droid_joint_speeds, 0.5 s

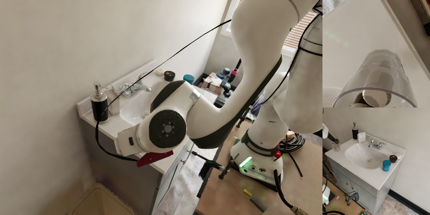R joints 23 8 27 -138 -51 126 -12, 379 282 131, 39 -42 -82, 58 80 -13, 19. Camera 177 622 642, 31 -68 -66, -85 -51 13

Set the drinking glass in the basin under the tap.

[0.01, 0.00, -0.01, 0.00, 0.00, 0.00, 0.00, 0.77]
